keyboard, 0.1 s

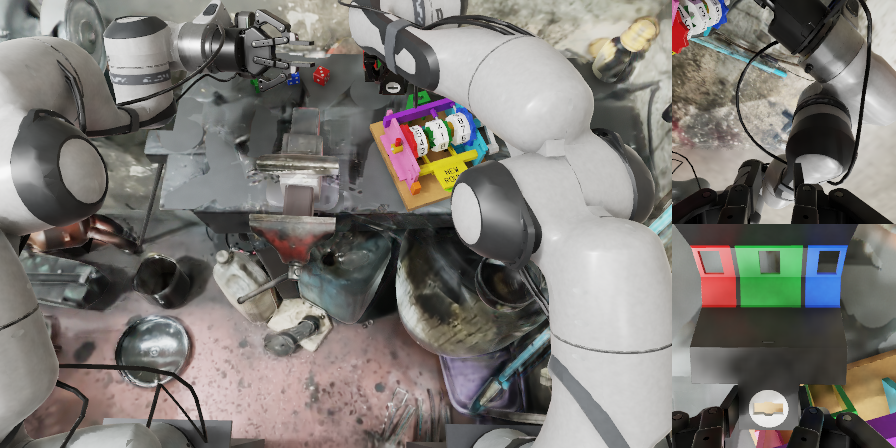R 130 833 680, 0 100 -3, 100 0 1, 49. L -48 632 586, 95 -19 -23, 1 -74 67, 30. Camera 922, 1 92 39, 100 -1 0

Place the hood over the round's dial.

R> r5 s2 x40 L> x1
